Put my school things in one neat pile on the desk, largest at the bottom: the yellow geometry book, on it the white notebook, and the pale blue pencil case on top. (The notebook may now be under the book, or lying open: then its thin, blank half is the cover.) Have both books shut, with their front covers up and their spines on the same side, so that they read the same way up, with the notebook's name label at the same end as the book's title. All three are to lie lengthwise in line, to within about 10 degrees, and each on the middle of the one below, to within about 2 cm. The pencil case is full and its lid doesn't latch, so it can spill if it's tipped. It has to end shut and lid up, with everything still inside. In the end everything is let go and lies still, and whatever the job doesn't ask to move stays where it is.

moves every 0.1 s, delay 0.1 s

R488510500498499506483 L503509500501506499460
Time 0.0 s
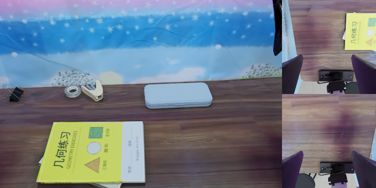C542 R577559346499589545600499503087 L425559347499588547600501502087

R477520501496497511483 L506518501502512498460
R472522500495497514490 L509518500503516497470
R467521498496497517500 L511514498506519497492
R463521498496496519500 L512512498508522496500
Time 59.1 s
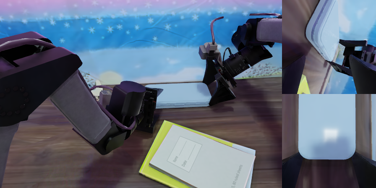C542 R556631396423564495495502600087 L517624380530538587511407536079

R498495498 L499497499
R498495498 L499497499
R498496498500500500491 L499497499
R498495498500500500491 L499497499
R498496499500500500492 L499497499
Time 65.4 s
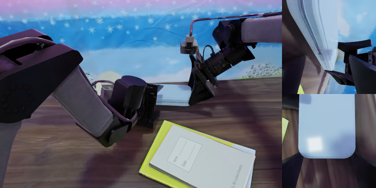C542 R541627391423563496512520597085 L518625385530539587511408537078

R501501498499500499490 L506500520
L506500520
R501500499500500500504 L506501519
L505501514
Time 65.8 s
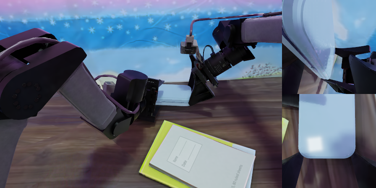C542 R541627391423563496512520597085 L519625390530539587511408537078

R501500499500500500490 L503501508
R501501499500500500514 L502501505
L502501504
L502501504
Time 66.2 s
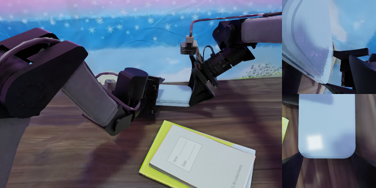C542 R541628390423564496512521597086 L519625392530539587511408537078

R499498501 L502501504
R499498501 L502501504
R499498501 L502501504
R506499500 L502501504
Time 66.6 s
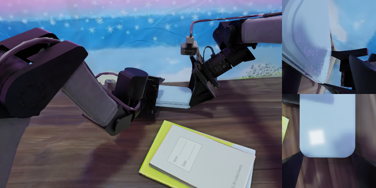C542 R542628390423564496512521597086 L519625392530539587511408537078

R512499499 L502501504
R518499498 L502501503501501502460
R519498499 L502501501501501502460
R517483499 L502495503502500501460
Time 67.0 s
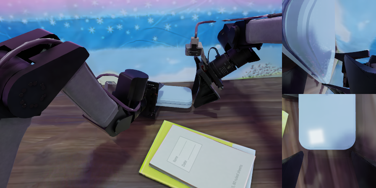C542 R546629389423563496513523596086 L519628391530542586513409540050

R515469499 L503485505504500499461
R512461503505498500500 L503485505504500499464
R516454511510498500500 L504487503504501500467
R523451510511498500500 L505488502504501501469
